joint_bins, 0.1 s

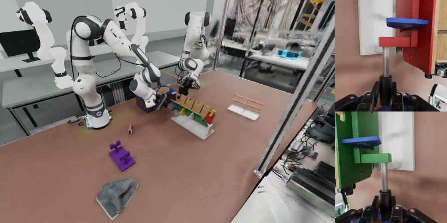R joints 55 3 -1 -148 113 154 -53, 257 -87 124, -2 70 -71, 4 -71 -70, 21. L joints -79 5 18 -146 -127 157 56, 245 75 123, 6 -70 -71, 6 -71 70, 21. Camera 1050 -716 775, -63 52 -58, 64 77 0

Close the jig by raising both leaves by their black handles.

129 127 129 129 126 129 131 2 127 128 127 129 130 129 125 1
